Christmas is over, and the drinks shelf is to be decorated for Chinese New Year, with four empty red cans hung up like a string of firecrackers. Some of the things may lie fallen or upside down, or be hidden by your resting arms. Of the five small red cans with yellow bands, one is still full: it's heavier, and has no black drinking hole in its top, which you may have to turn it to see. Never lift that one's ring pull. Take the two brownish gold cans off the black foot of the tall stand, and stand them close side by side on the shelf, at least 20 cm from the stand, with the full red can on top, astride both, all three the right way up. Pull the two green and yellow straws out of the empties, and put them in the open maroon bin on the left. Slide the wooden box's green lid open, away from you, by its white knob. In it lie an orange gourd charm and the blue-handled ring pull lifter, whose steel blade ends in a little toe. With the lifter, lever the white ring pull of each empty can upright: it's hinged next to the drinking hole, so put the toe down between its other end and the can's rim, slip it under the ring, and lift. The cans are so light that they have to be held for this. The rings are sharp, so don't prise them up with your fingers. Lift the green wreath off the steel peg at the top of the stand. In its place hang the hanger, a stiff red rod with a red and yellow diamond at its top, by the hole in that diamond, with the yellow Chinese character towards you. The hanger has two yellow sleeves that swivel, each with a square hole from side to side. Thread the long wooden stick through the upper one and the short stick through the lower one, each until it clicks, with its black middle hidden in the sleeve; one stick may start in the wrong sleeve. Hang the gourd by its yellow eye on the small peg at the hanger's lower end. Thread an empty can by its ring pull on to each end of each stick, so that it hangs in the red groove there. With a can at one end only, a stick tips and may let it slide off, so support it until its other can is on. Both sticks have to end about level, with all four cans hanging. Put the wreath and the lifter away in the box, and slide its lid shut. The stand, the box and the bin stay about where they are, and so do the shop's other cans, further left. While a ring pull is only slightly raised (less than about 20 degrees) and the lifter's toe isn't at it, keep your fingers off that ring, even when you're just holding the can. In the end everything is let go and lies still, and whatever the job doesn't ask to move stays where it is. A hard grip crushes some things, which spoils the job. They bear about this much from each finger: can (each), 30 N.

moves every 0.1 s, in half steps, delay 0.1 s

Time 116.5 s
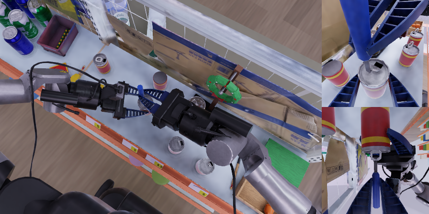C572 R486664313423534555442500419015e580636219 L492687310594534493493499400052e385618289

R509488491
R507490492
R508494494
R506494495
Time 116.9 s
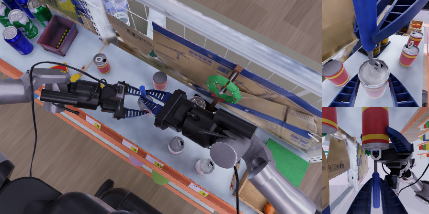C572 R488662312423534555442500419015e581636217 L492687310594534493493499400052e385618289

R506496495
R503498496
hold
R497496499
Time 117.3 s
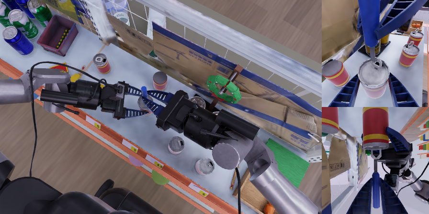C572 R489662311423534555442500419015e581636216 L492687310594535493493499400052e385618289

R494494501
R493492503
R493494503
R493496503
R493496503
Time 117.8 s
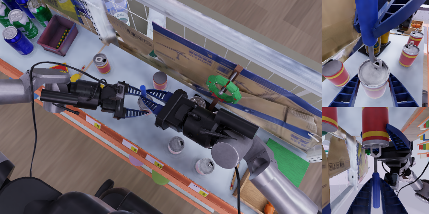C572 R488661312423534555442500419015e581635217 L492687310594535493493499400052e385618289

R493486503
R495478503
R496482502
R498492501
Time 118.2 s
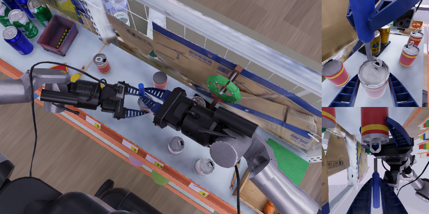C572 R487659312423534555442500419015e581633218 L492687310594535493493499400052e385618289

hold
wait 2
L501510484502508499490e504508505
L500534445502524499490e509524514
L493554412500536500490e513538518
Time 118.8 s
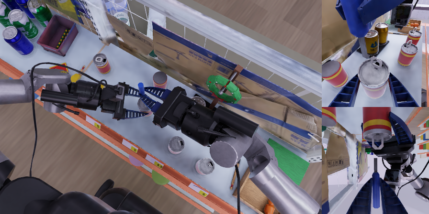C572 R487658312423534555442500419015e581633218 L492690306593534487485501401052e385620289

L489548423497530499490e511534513
L494522465497514499490e505518506
L499506494
hold
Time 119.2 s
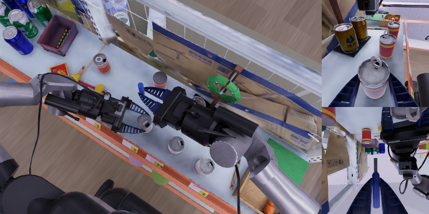C572 R487658312423534555442500419015e581633218 L490696296590534474472500404052e387625291

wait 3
L501502497
L500506500
L500508500500498500490
L500508500
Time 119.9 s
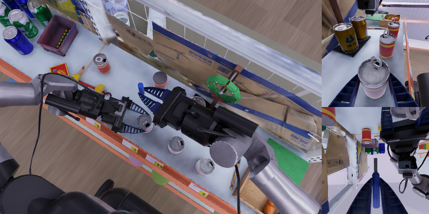C572 R487658312423534555442500419015e581633218 L490697296591534474473500404052e387625292

L500506500
L502504499
L501506502
L500506500
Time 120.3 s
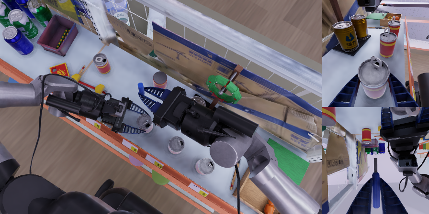C572 R487658312423534555442500419015e581633218 L491698296591534474473500404052e387626292

L500508500
L500508500
L501508502
L501504502500498500534
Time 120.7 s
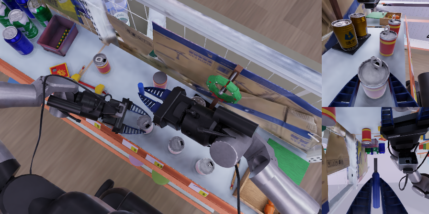C572 R487658312423534555442500419015e581633218 L491699296591534474473500404052e388627292

L500500500500498500534
L500500500500500500524
L498500501500500500505
hold
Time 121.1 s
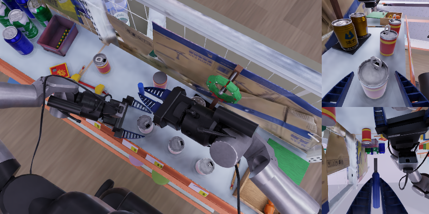C572 R487658312423534555442500419015e581633218 L491700296591534475473500404084e387627292

hold
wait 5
L478498510496494502500e489492492
L422494536489478501500e465474470
L357486563484460499500e446450444
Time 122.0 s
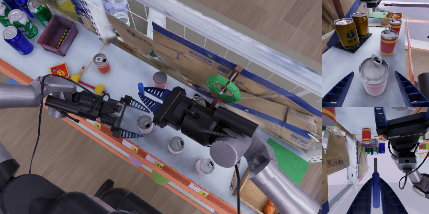C572 R487658312423534555442500419015e581633218 L485698299592532479479497402084e384623289

L317476580487448500500e445434433
L322466573494450501500e460428437
L377470549501466502500e482448458
L444488518501486502500e494478483
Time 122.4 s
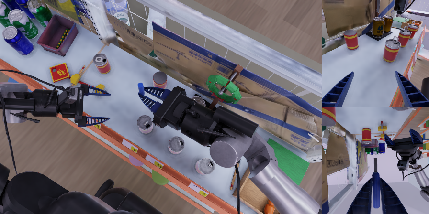C572 R487658312423534555442500419015e581633218 L453691313595531508511492401084e377614279

L488498503
hold
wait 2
L487500546502492504500e502502504
L457486645507470510500e503504507
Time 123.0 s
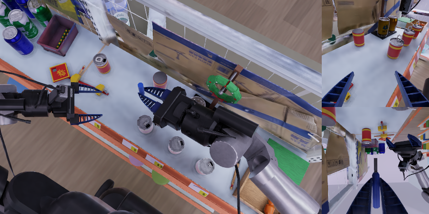C572 R487658312423534555442500419015e581633218 L450691316594532510514491401084e376611277

L430456723514452511500e506502508
L439440690516460506500e505502506
L473464586509484500500e503502505
L497490517
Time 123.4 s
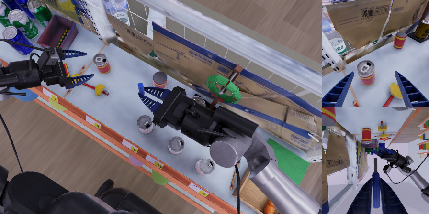C572 R487658312423534555442500419015e581633218 L439683349587534536538500408084e377612278

hold
hold
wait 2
L512520510e503518512
L534564534e513562536
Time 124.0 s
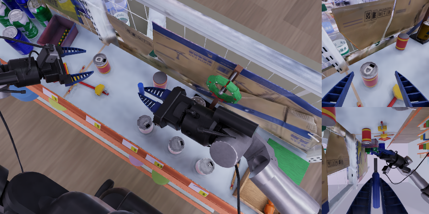C572 R487658312423534555442500419015e581633218 L440685350587534535538500407084e378616280

L555598549e524600550
L547586537e522590536
L520540519e510544515
L502508508
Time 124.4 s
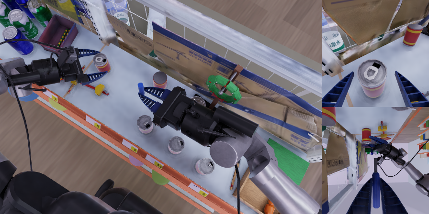C572 R487658312423534555442500419015e581633218 L448699357587534535537499407084e381627286

hold
hold
hold
L500500500500500500492
L500500500500500500492
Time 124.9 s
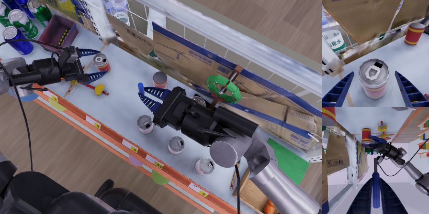C572 R487658312423534555442500419015e581633218 L448699357587534535538500407081e381628286

L500500500500500500484
L500500500500500500484
L500500500500500500484
L500500500500500500484
